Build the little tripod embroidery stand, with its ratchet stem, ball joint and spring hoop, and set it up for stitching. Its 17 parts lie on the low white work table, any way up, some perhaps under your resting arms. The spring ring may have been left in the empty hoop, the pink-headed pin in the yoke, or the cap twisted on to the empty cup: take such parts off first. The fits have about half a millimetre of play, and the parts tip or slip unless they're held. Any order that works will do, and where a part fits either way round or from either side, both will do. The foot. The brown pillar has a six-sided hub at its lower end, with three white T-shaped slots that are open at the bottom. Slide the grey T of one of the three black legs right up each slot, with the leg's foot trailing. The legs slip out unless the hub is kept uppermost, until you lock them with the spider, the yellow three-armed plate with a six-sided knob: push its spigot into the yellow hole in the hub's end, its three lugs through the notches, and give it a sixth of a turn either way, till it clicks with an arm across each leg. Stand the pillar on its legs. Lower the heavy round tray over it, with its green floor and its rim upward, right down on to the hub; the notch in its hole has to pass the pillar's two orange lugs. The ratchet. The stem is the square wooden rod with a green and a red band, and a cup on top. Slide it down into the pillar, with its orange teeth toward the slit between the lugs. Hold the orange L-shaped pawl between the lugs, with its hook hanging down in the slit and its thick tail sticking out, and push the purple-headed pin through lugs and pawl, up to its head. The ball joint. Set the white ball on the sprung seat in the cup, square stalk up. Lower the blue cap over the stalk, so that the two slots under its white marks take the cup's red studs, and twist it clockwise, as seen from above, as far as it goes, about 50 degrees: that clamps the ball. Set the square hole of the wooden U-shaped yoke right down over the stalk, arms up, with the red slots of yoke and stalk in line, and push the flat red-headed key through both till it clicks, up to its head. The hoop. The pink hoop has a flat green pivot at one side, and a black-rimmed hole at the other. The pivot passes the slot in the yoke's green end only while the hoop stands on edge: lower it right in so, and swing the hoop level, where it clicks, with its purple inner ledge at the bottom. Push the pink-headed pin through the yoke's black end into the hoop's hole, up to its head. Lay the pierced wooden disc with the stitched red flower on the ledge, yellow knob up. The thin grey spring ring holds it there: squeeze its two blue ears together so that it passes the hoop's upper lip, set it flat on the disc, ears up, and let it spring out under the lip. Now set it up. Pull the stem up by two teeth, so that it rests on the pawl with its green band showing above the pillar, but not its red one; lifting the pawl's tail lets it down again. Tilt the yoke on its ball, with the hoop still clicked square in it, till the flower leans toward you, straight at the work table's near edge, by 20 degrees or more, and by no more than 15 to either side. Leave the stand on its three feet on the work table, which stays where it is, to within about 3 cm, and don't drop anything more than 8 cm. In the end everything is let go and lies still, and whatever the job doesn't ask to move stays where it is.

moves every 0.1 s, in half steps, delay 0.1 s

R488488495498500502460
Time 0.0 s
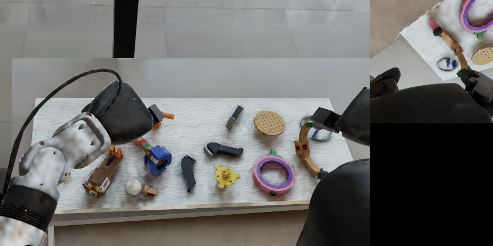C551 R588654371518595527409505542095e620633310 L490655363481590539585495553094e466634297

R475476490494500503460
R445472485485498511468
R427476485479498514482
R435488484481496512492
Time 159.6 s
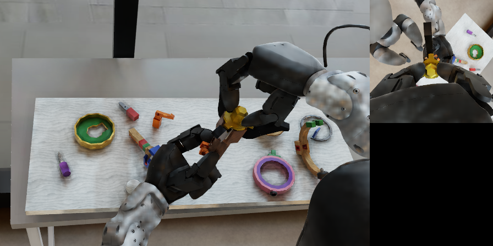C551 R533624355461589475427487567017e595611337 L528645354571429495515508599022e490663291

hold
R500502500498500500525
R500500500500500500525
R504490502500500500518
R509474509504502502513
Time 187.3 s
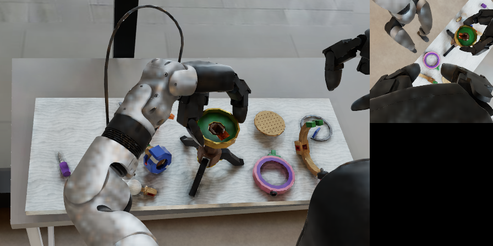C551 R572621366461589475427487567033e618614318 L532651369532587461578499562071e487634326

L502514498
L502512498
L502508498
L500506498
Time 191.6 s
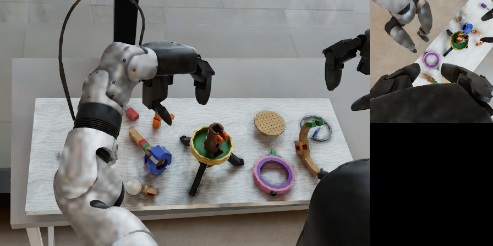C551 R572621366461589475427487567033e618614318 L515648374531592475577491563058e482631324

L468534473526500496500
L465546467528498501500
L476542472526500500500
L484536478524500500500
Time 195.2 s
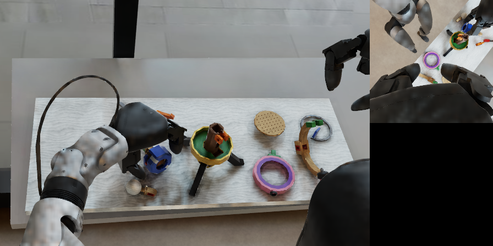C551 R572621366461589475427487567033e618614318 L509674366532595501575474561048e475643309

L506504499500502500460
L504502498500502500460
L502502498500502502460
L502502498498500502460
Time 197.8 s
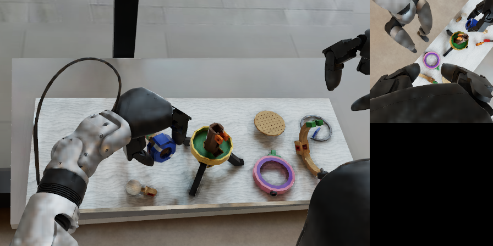C551 R572621366461589475427487567033e618614318 L511662366535594499574473561045e474640310

L532438507472496471490
L533440507467494469490
L534446505465496469490
L532452505463496470490
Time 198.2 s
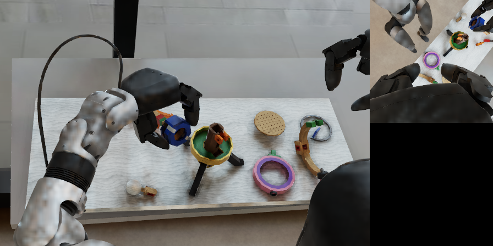C551 R572621366461589475427487567033e618614318 L516651368550585485568472568045e475638314

L530454505461496470490
L528456505461496470490
L526458504461498470490
L526458502460498472490
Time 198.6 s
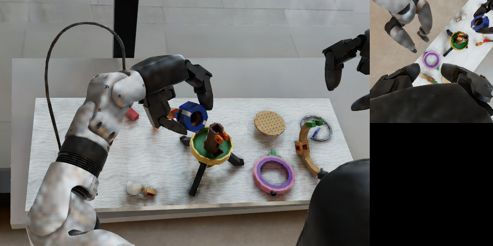C551 R572621366461589475427487567033e618614318 L521643369565570469562476575045e478636318

L524460502460500474490
L522460500458500474490
L522460502458500474490
L520460502460502474490
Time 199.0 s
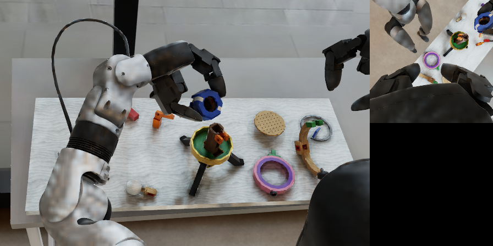C551 R572621366461589475427487567033e618614318 L525635369575549456558485580045e481634322

L520460502460502472490
L518460500460502472490
L518460500460504472490
L518462500462506472490
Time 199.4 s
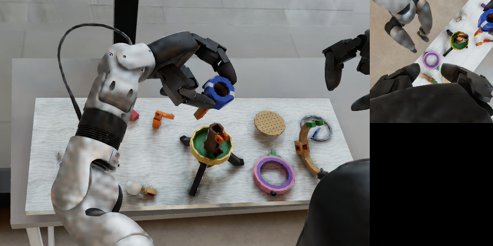C551 R572621366461589475427487567033e618614318 L528628370581525447556494583045e484632325

L516466501463506470490
L510486501474504480490
L508502499483504486490
L506512499491504493490
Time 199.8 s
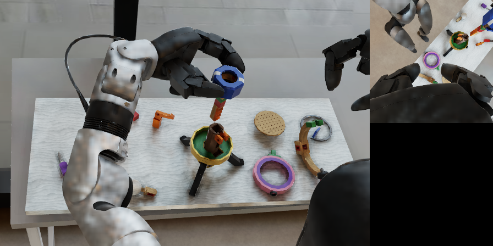C551 R572621366461589475427487567033e618614318 L530624371583504444556500583045e486631327

L508518499493504493490
L506514499494504497490
L506508497
L504504496
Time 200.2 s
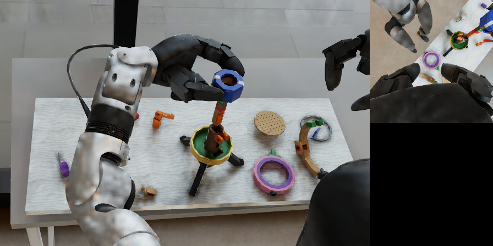C551 R572621366461589475427487567033e618614318 L530626371582500443557502582045e487632327

L506502497
L506502497
L506502497
L504502498
L504502498
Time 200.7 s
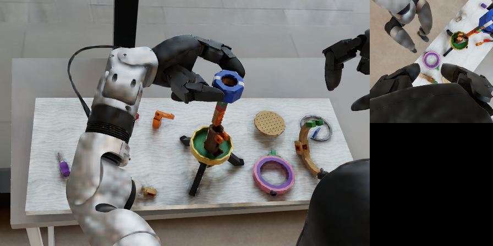C551 R572621366461589475427487567033e618614318 L530627371582500442558502582045e487632327

hold
hold
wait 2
L500504500502498500490
L502508498
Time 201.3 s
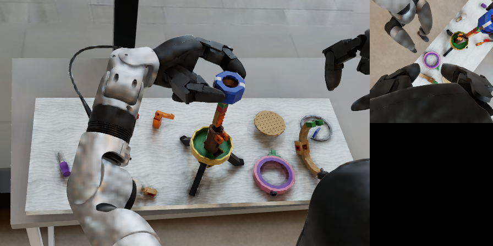C551 R572621366461589475427487567033e618614318 L531627370581500442558502581045e487633327

L502512498502494500490
L500512500500492500490
L498506500
L496502502
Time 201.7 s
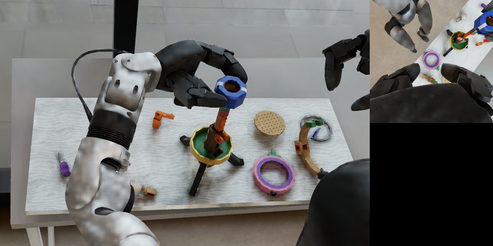C551 R572621366461589475427487567033e618614318 L532628370582501443557501582045e487634326

L494500501
L494500501
L494502501
L494502501
L496500502
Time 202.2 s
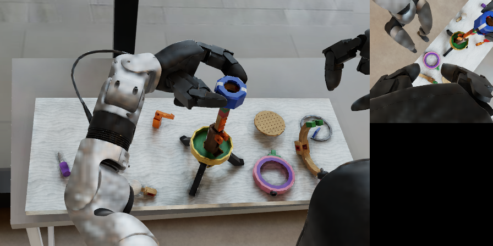C551 R572621366461589475427487567033e618614318 L531629370583501444556501583045e487634326

hold
hold
hold
hold
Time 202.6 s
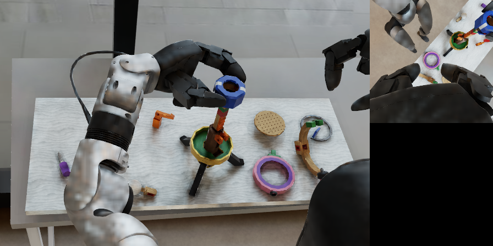C551 R572621366461589475427487567033e618614318 L531628370583500445555501583045e487635326

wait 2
L500502502
L500504502
L500506502
L502508500
L502510500
L502510498
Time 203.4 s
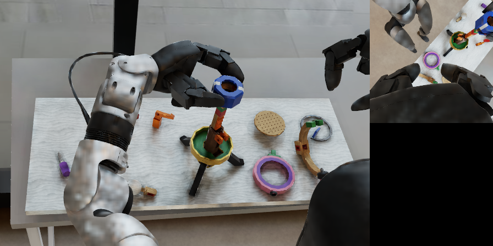C551 R572621366461589475427487567033e618614318 L530629370584500445555501584045e487635325

L502512498
L504510498
L504506500
L504506500
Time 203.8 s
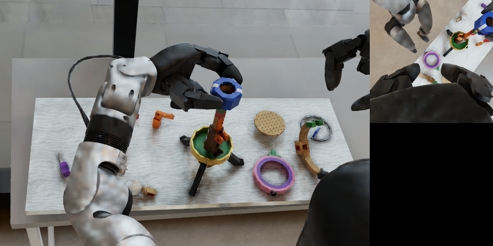C551 R572621366461589475427487567033e618614318 L530630370584499445555501584045e487635325

L504506500
L506504499
L506504499
L504504498
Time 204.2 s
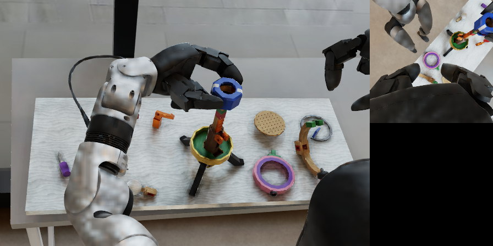C551 R572621366461589475427487567033e618614318 L530630370584500445555501584045e487635325

hold
hold
hold
L500506500
L500514500
